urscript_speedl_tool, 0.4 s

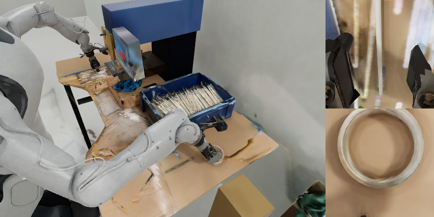R 197 682 527, 58 78 22, 35 0 -94, 119. L -469 735 1280, 16 98 9, 49 0 -87, 41. Camera 751, 0 66 75, 100 0 0

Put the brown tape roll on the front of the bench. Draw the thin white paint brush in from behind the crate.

speedl(in_tool([0.016, 0.000, 0.013, -0.01, -0.01, 0.02]), a=5) # right
rq_move(0) # right
speedl(in_tool([0.001, -0.002, 0.004, 0.00, 0.00, 0.00]), a=5) # left
rq_move(166) # left
